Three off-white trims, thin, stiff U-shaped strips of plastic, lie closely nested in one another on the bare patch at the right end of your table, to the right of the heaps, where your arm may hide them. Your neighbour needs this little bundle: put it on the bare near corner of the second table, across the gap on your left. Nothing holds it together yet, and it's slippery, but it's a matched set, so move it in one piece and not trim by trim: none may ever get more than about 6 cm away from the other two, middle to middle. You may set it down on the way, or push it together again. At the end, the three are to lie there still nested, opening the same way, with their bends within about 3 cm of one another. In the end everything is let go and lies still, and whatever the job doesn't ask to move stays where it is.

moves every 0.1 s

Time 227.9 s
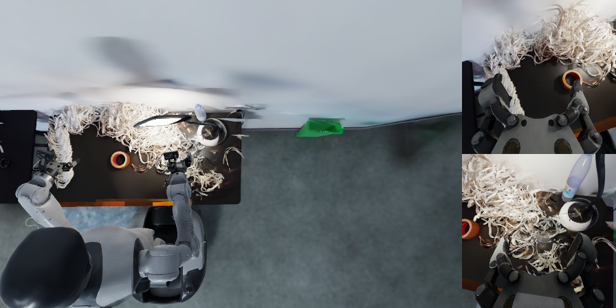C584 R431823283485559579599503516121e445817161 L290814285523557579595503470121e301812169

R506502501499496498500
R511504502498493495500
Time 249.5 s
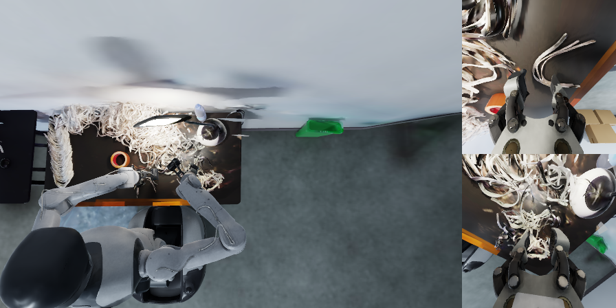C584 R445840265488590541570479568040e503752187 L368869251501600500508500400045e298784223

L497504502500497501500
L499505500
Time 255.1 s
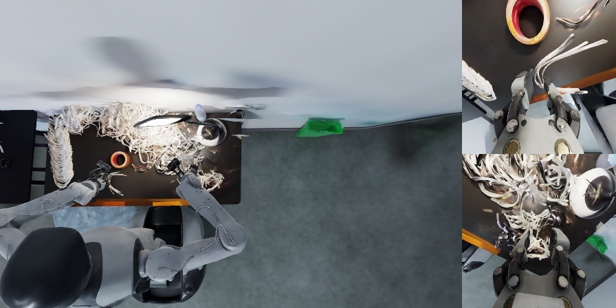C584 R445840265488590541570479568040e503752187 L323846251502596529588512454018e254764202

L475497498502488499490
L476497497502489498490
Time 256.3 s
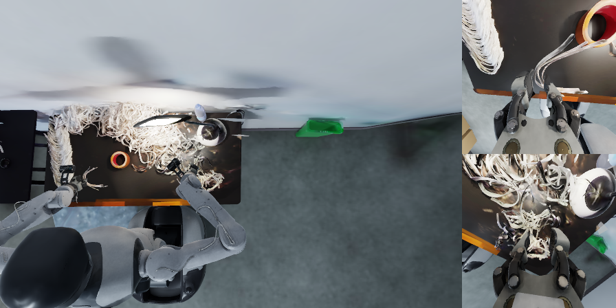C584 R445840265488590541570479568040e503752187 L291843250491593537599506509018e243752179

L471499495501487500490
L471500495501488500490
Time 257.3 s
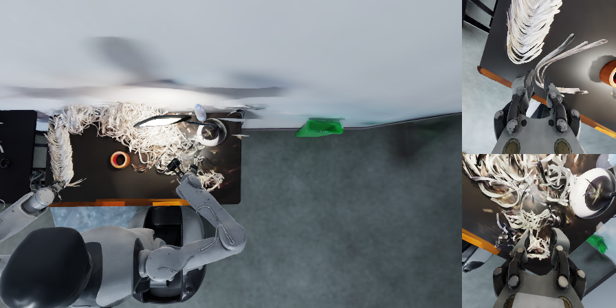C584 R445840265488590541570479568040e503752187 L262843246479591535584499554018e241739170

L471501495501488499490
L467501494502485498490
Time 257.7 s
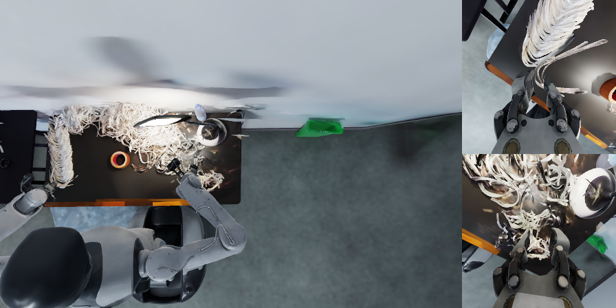C584 R445840265488590541570479568040e503752187 L251843244475592532573496568018e241735168

L467501496502485498490
L470500496502487500490
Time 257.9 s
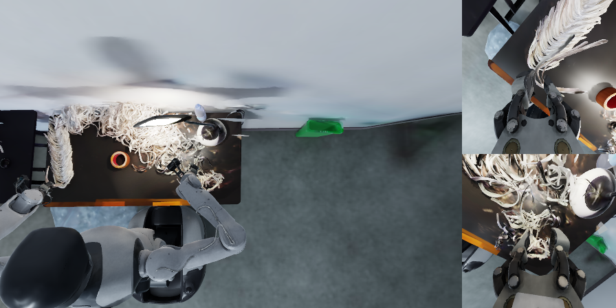C584 R445840265488590541570479568040e503752187 L245843243473591530566494575018e241734167

L472501496502488499490e501492501
L468502494502485498490e501492502
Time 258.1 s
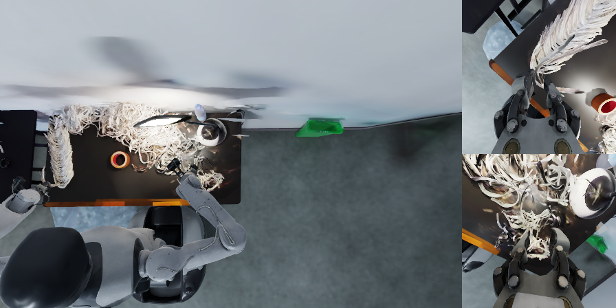C584 R445840265488590541570479568040e503752187 L242843243473591530561492579018e242733167

L469502493501488500490
L471503493502487499490
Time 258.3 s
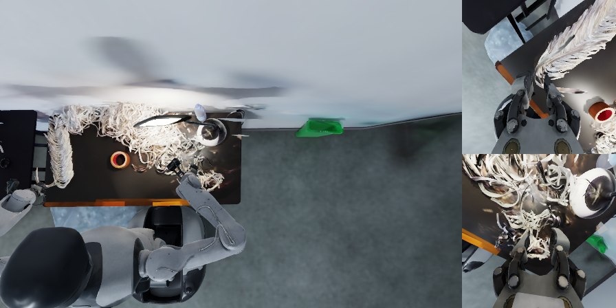C584 R445840265488590541570479568040e503752187 L234844242470591528551490586018e242732167

L467504493503483497490
L461504491503480497490
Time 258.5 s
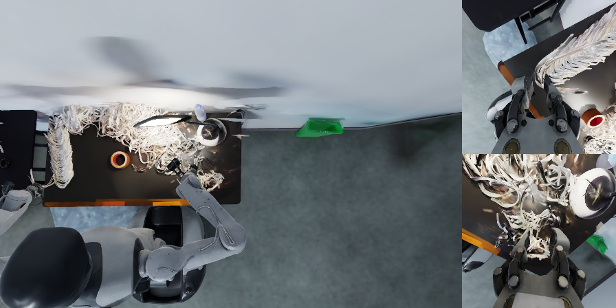C584 R445840265488590541570479568040e503752187 L228845240469592526539487591018e242732167

L462504493504480497490
L463505493504481497490
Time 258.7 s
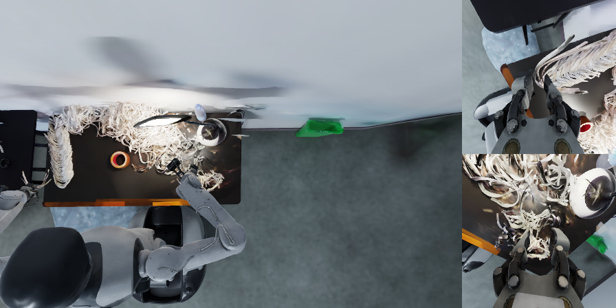C584 R445840265488590541570479568040e503752187 L220846239468592524525484595018e242732167

L464506492504481497490
L464507492504481497490
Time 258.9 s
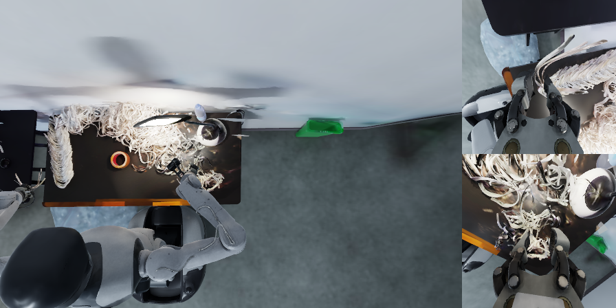C584 R445840265488590541570479568040e503752187 L213847238468592522511480597017e242733167

L464507492504481497490
L464507492504481496490
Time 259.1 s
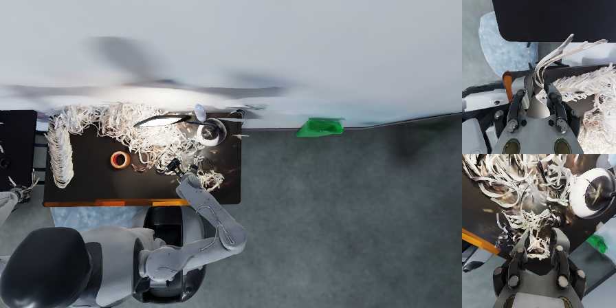C584 R445840265488590541570479568040e503752187 L206848236467592520497478597017e241735168

L464507492504481496490
L465508492505481497490
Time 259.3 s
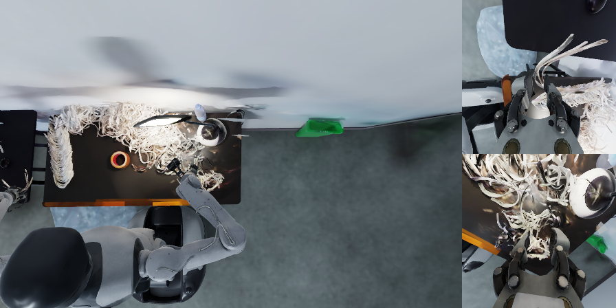C584 R445840265488590541570479568040e503752187 L199850235467593519483475595017e241737169

L467509493505481497490
L469512493504481496490
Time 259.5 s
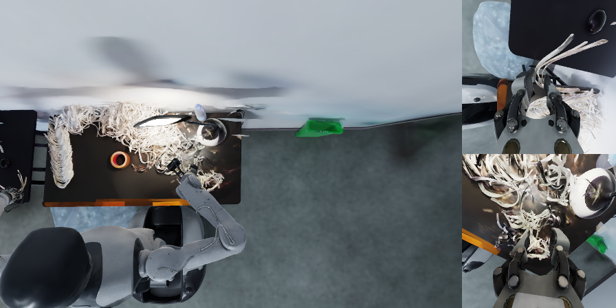C584 R445840265488590541570479568040e503752187 L194851234467593518473473592017e241739170

L470514494504481496490
L474519495504482496490
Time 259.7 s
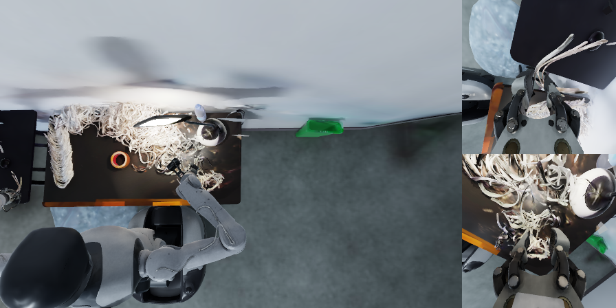C584 R445840265488590541570479568040e503752187 L187855232468593515457471586017e241745172

L478521497503485497490
L482520498503488497490
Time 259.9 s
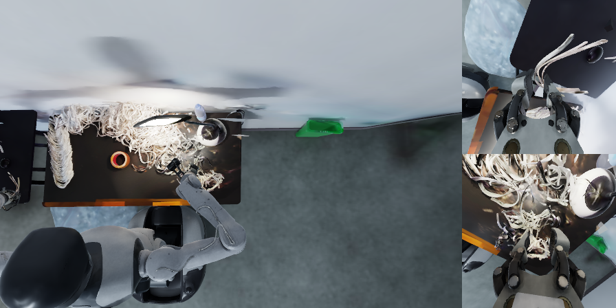C584 R445840265488590541570479568040e503752187 L183859231469594514448471580017e242750174

L490511500502493498490
L492509499501494499490
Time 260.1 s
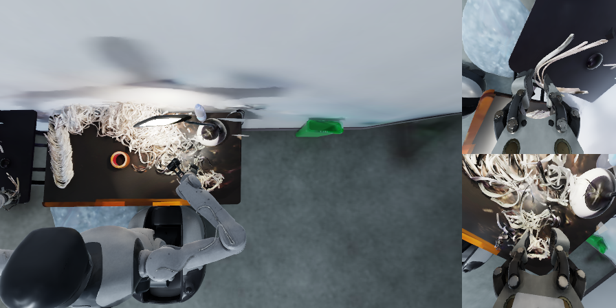C584 R445840265488590541570479568040e503752187 L180861231469594513444471578017e243754176

L493511501502494499490
L494512500502494498490
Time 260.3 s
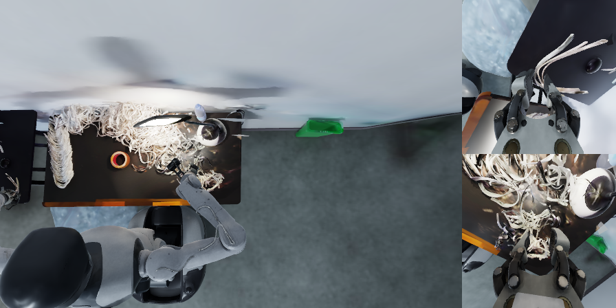C584 R445840265488590541570479568040e503752187 L179864231469594513441470575017e243757177

L495510501502495498490
L495507501501496499490
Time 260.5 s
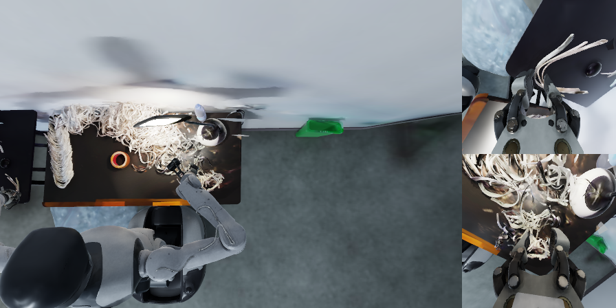C584 R445840265488590541570479568040e503752187 L178866231470595513438470573017e244759179

L497506501501497499490
L497506501501497500490
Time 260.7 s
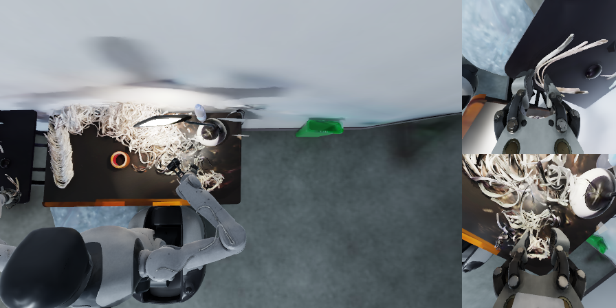C584 R445840265488590541570479568040e503752187 L177867231470595513436470571017e245761180

L496506500501497500490
L497506500501497499490
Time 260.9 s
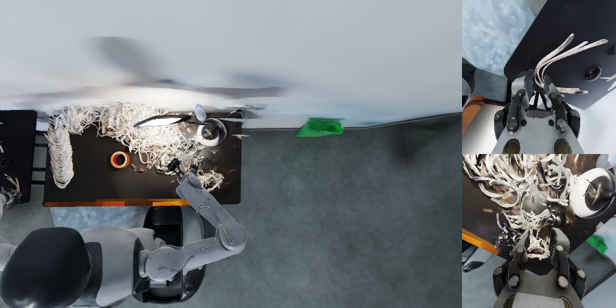C584 R445840265488590541570479568040e503752187 L177868231470595513435470570017e246763181

L498503500
hold
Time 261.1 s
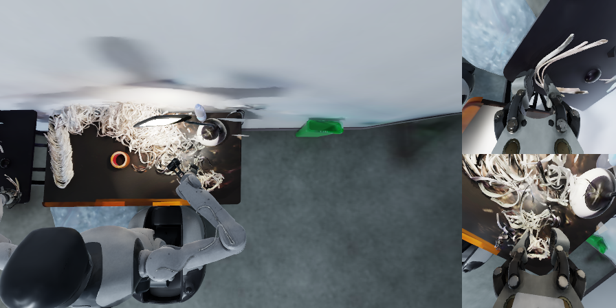C584 R445840265488590541570479568040e503752187 L176869231470595513434470569017e246764182

hold
hold
L500503501
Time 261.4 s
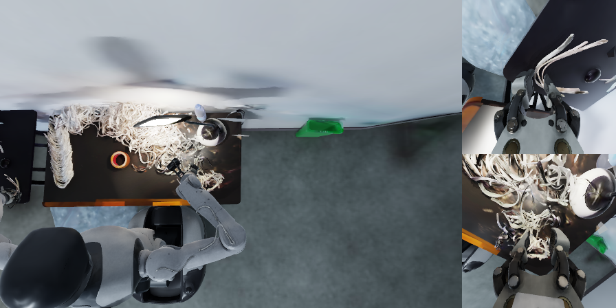C584 R445840265488590541570479568040e503752187 L176869231470595513434470569017e246764182

L499506501
L500506501
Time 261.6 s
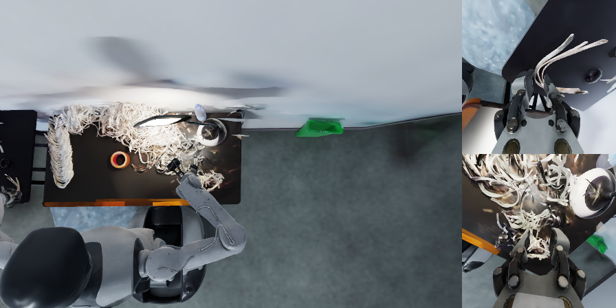C584 R445840265488590541570479568040e503752187 L176870231471595513434470569017e247765183

L500506500
L500507499
